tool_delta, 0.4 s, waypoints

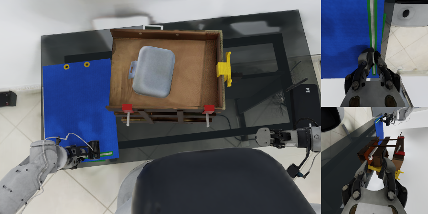R 325 832 65, -92 39 2, -39 -91 14, 39. L -321 1028 9, 17 98 2, 13 0 -99, 0. Camera 1056, 0 98 20, 100 0 0

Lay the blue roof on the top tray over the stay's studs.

R500500500500500500501 L500500502500500500500
